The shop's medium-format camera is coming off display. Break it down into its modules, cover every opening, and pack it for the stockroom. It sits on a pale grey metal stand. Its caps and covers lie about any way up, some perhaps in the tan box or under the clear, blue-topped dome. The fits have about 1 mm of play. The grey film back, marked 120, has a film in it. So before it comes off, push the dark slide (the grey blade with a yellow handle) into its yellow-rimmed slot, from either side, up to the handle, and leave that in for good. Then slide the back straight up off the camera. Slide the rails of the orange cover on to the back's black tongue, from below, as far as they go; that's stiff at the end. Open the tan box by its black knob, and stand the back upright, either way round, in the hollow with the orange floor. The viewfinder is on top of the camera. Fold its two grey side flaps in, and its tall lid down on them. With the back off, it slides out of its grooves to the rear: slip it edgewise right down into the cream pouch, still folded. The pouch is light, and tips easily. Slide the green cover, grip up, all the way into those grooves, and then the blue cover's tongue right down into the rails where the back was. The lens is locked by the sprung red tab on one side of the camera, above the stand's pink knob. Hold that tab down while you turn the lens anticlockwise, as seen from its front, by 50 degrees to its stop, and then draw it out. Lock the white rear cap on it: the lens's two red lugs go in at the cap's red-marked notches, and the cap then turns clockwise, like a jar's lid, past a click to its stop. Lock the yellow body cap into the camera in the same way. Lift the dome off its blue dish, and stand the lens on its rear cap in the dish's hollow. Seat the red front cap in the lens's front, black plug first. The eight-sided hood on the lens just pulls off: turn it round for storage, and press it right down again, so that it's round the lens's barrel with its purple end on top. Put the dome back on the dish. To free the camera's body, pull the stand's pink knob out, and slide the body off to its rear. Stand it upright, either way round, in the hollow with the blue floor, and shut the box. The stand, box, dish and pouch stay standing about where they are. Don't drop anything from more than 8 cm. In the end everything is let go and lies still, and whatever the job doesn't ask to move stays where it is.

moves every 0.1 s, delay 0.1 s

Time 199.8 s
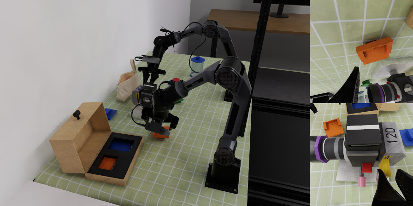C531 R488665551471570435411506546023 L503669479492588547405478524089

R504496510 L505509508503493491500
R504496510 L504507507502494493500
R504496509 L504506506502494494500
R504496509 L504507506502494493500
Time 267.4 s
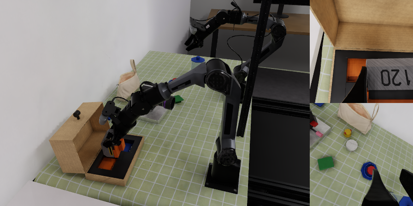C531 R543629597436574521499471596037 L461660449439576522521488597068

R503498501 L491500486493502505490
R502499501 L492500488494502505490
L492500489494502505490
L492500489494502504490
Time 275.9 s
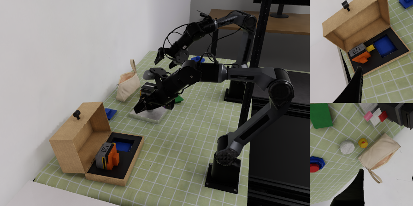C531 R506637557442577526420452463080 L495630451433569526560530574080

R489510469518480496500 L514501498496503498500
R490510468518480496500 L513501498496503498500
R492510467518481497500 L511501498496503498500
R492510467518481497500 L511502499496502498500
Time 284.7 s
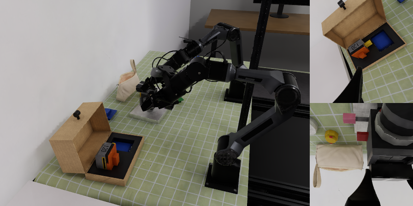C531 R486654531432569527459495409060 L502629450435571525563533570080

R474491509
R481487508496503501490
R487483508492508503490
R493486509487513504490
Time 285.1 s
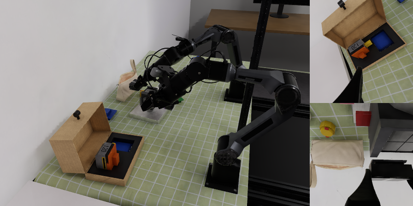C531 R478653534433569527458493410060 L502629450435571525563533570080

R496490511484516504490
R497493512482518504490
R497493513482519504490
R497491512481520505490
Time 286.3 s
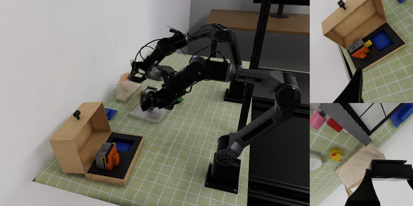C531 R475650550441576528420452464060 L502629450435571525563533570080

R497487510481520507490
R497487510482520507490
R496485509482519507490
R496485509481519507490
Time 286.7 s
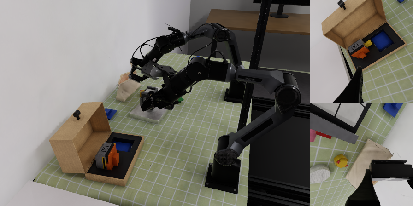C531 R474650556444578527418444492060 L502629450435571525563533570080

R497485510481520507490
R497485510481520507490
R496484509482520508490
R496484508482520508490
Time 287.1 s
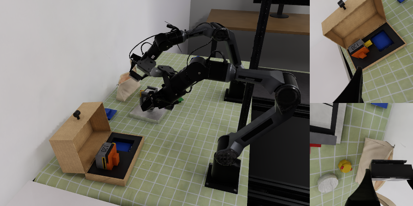C531 R474650561446580525422441520060 L502629450435571525563533570080

R495484508482520508490
R495484508482520508490
R495484509481520508490
R495485509482520507490
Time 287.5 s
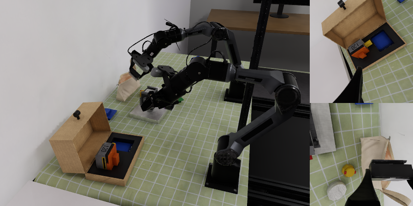C531 R474649566447581524433443547060 L502629450435571525563533570080

R495485509482520507490
R494485508482520507490
R494488508482520507490
R494489508482520507490
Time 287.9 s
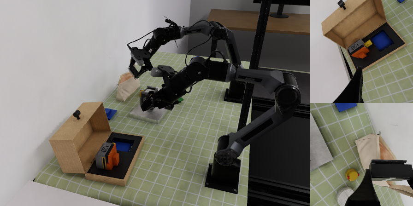C531 R474648571447582521449450570060 L502629450435571525563533570080

R494491509482520506490
R493491509482520506490
R492492509482520506490
R492492508482520506490
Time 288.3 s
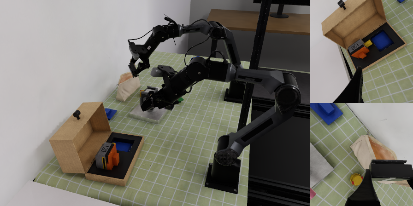C531 R474648575448583518469462587060 L502629450435571525563533570080

R492492508482519506490
R492493508482519506490
R492493509482519506490
R491493509482520506490
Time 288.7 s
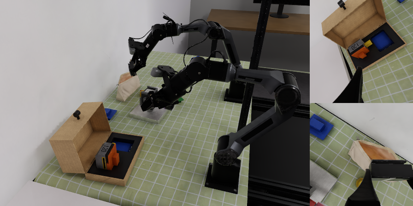C531 R474649579448584515491477597060 L502629450435571525563533570080

R490492509483520507490
R489492509483520507490
R488492509483519507490
R488493509483518506490
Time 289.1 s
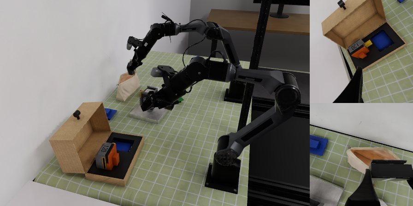C531 R473650582448584513515494599060 L502629450435571525563533570080

R488493508485516506490
R490493506487514505490
R491494504489511505490
R491494503490510504490
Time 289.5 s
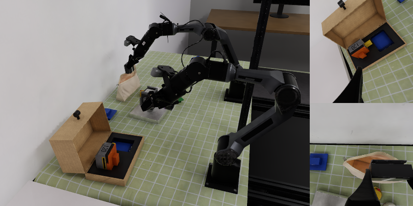C531 R471651585447584510533509594060 L502629450435571525563533570080

R491494504490510504490
R491494504491510505490
R494494502493506504490
R495492500496503503490
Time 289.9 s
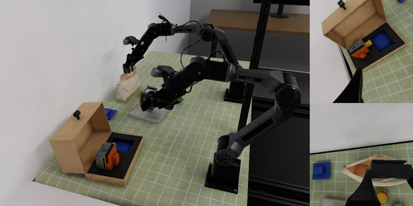C531 R470653586447584509543518588060 L502629450435571525563533570080

R494491498498501503490
R495491498499500503490
R496491497499500503490
R497492497
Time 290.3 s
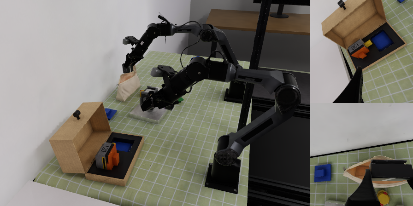C531 R469653587446584508545520587060 L502629450435571525563533570080

R497492497
R497492497
R497492497
R497492497
R497492497
R497492498
R497493498
R497493498
R498494498
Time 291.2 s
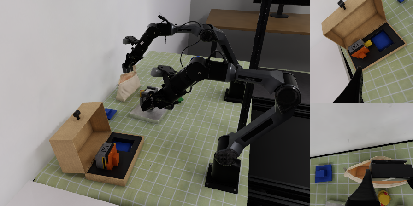C531 R469653586446584508545521587060 L502629450435571525563533570080

R498494498
R498494499
R498494498
R498494498
R498494499
R498494499
R498494498
R498494499
R498494498
R498494499
R498502498500501502490
R497510497501503502490
R497518495501503502490
R497521494
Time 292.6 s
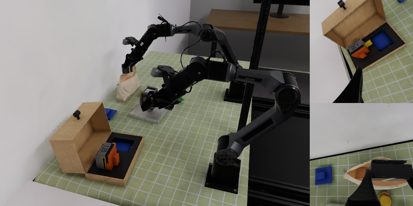C531 R469655587445583509547522585060 L502629450435571525563533570080

R497516493
R497515493
R498515494
R498516495
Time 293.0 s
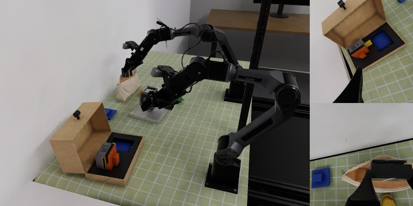C531 R468659585444582510548522585060 L502629450435571525563533570080

R498515495
R498511496
R499510496
R499511496
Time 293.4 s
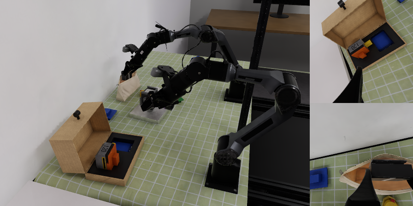C531 R468663585444582510548522585060 L502629450435571525563533570080

R499512495
R499512495
R499509496
R499506497
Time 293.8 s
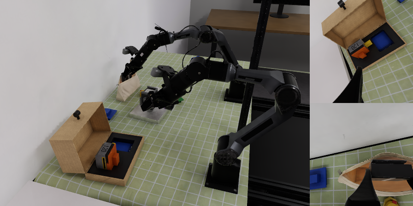C531 R468666584444582511548522585060 L502629450435571525563533570080

R500504497
R500503497
R500503497
R500503497
R500503497
R500503497
R500503498
R500503498
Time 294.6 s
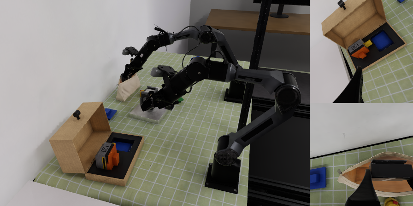C531 R467666584444582511548522585060 L502629450435571525563533570080

R500503499
R500502498
R500502499
R500503498
R500502498
R500502499
R500503499
R500502499
R500502499
R500502499
R500503499
R500503499
R500502499
R500502499
hold
R500503498
R500505498
R500504498
R500503499
R500502499500499499514
R500502499500499500510
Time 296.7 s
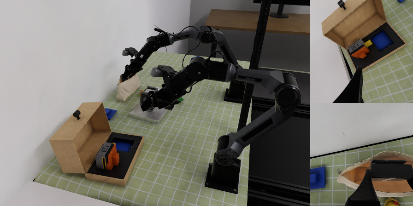C531 R467667584444582511548522585060 L502629450435571525563533570080

R500502499500499500508
R500502498
R501503498
R502503498
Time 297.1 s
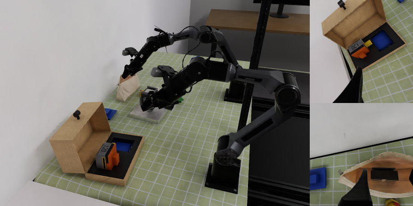C531 R467667584443582511547522585069 L502629450435571525563533570080

R502503499
R502503499
R503497500
R503490501
R505478503
R506466506
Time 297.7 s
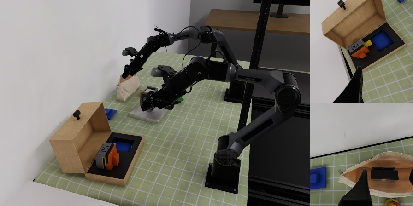C531 R467666584444582510547522585069 L502629450435571525563533570080

R506457508
R506454510
R513449513500502503500
R520444516500504506500
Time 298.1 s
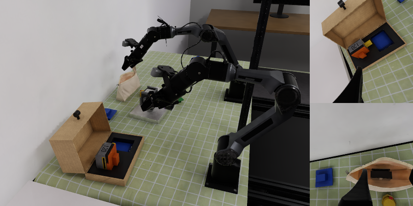C531 R468653585443581510547522586069 L502629450435571525563533570080

R529457522500506504500
R536476527500508501500
R540493530500509497500
R540506530499510494500
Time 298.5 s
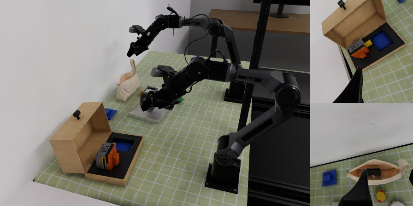C531 R474640590438578513549525584069 L502629450435571525563533570080

R538511527499509494500
R539515526499509493500
R528511519499506495500
R527513517499506495495
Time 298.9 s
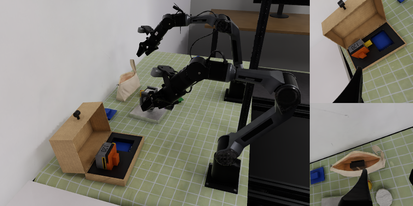C531 R489643599446582518559522577069 L502629450435571525563533570080

R530516516499507495495
R536520518499508493500
R527515515500506495500
R528515514500506494500
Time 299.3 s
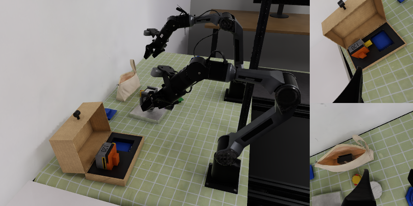C531 R498648603452586520566519573065 L502629450435571525563533570080

R531518513499506494500
R536522514498507492500
R527517512499505494500
R528518510499505494500
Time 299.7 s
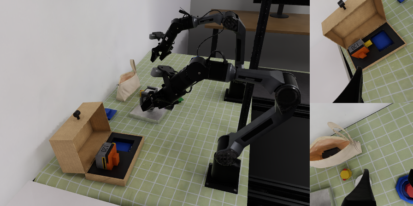C531 R507653606459588522570516569065 L502629450435571525563533570080

R532520510499506493500
R538524510498507492500
R528517509499506494500
R528518507499505494500
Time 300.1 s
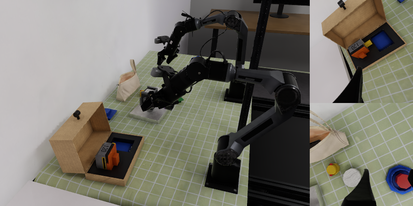C531 R518660608468592522576511564065 L502629450435571525563533570080

R531520506499505493500
R536524507498506492500
R529519506498505493500
R524517504499504493500
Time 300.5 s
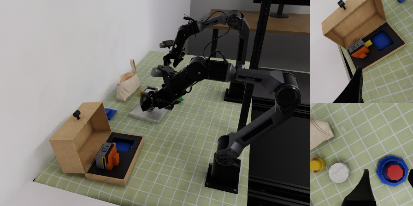C531 R527666609475594522580507560065 L502629450435571525563533570080

R520515503499503494500
R520515502499503494500
R518514502499503495500
R515511502499502495500
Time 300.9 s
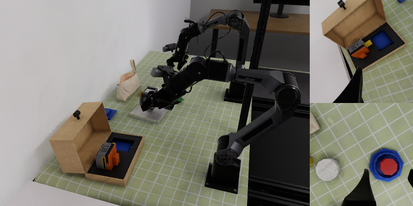C531 R533671609481596522581503558065 L502629450435571525563533570080

R513509502499502496500
R512508502499502496500
R512510502499502496500
R512510502499502496500
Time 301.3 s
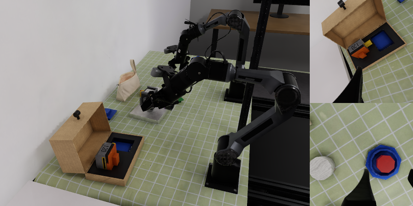C531 R536673609484596521582501557065 L502629450435571525563533570080

R512510502499502496500
R510508502499502496500
R508506502499501497500
R507505501
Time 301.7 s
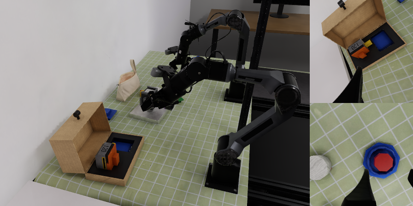C531 R538674609486597521583500556065 L502629450435571525563533570080

R506505501500501497500
R506505501
R506505501
R505505500
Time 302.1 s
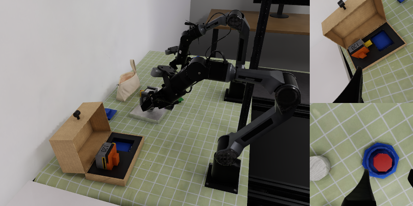C531 R538674610486597521583500556065 L502629450435571525563533570080

R505505500
R505505500
R505505500
R505505500
R505505500
R505504500
R505503500
R504502500
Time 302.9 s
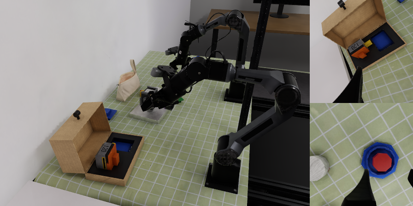C531 R538675610487597521583499556065 L502629450435571525563533570080

R503502500
R503501500
R503501500
R503501500
R502501500
R503501500
R502501500
R502501500
R503501500
R502501500
R501510502
R500517503
R498520504
R498515504
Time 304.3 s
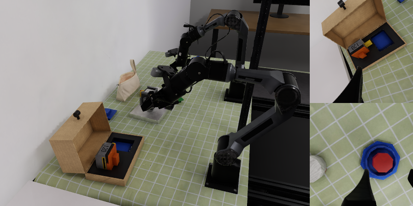C531 R539678610488597521583498556065 L502629450435571525563533570080

R498512505
R498510504
R499510504
R499510504
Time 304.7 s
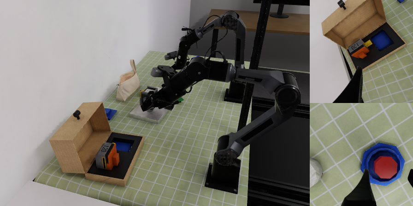C531 R538682611488597521583498556065 L502629450435571525563533570080

R500507503
R500507503
R500507503
R499507503
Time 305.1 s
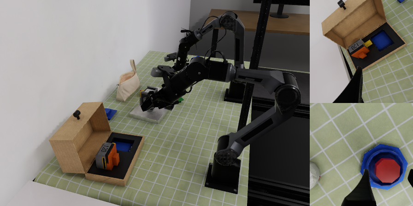C531 R537685611488597521583498556065 L502629450435571525563533570080

R500505502
R500503502
R501501502
R501501502
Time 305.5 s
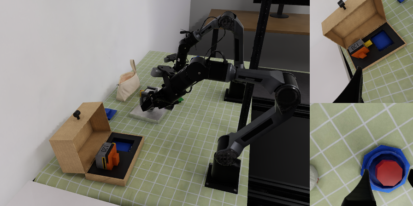C531 R537686612488597521583498556065 L502629450435571525563533570080

R501501501
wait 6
R500500501500501500460
R500500501499501500460
R500500501500501500460
R500500500500500500462
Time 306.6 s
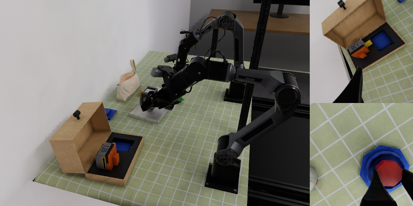C531 R537686612488597521584498555039 L502629450435571525563533570080

R500500500500500500462
R500500500500500500462
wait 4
R500488500
R500476500
R498468505
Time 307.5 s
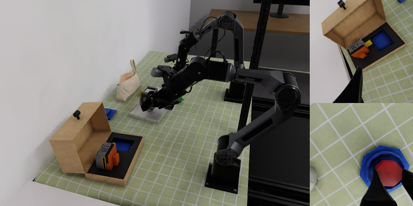C531 R538686612489597521584498555039 L502629450435571525563533570080

R494462509500501501490
R488473521500503501490
R484485531500505502490
R481495538500505502490
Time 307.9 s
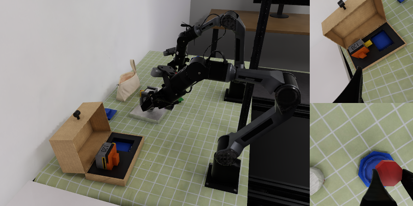C531 R536677617489597521585498552039 L502629450435571525563533570080

R487500527500503500490
R489501527500503500490
R489502531500504500490
R488503537500504501490
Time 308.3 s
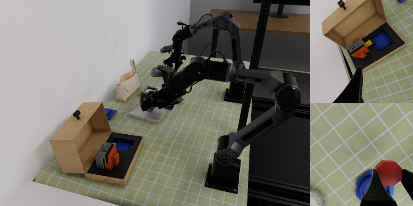C531 R532678625490597522588498548039 L502629450435571525563533570080

R490502530500503501490
R492502526500503501490
R494502522
R495502520500502501490
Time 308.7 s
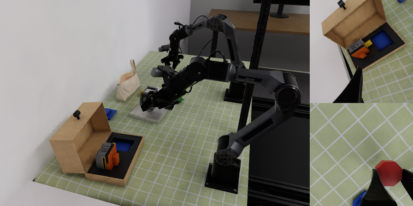C531 R529681637491597523590498543039 L502629450435571525563533570080

R496501517
R495499514500501501490
R495498512
R495497508
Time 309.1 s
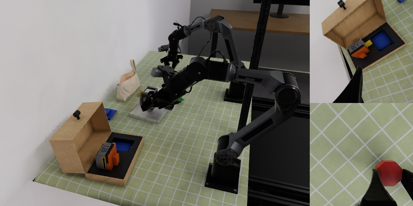C531 R529683643491597523591498541039 L502629450435571525563533570080

R496499505
R497501502
R497503501
R496504502
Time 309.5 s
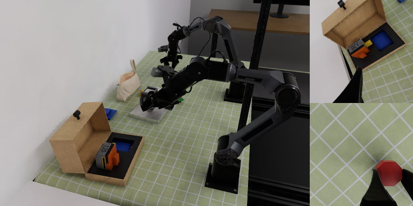C531 R528685644492597523592498540039 L502629450435571525563533570080

R496502502
R497500501
R498497500
R498497500
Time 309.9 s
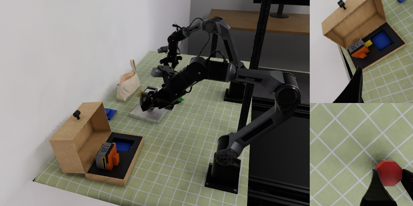C531 R528686644491597523591498540039 L502629450435571525563533570080

R498497500
R498497500
R498497500
R498497500
R498497500
R498497500
R498497500
R498497501
R498497501
R499497500
R499497500
R498497501
R498497500
R499498500
R499498500
R499497501
R499498500
R499498500
R499497500
R499497500
R499498500
R499501500
R499504500500501500490
R499504500
R499507499
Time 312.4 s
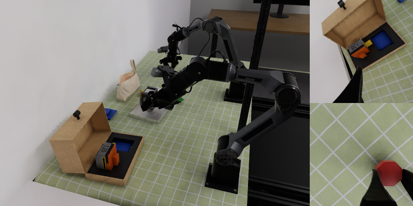C531 R528686645491597523591499541039 L502629450435571525563533570080

R499507499
R499508499
R500508499
R500506500
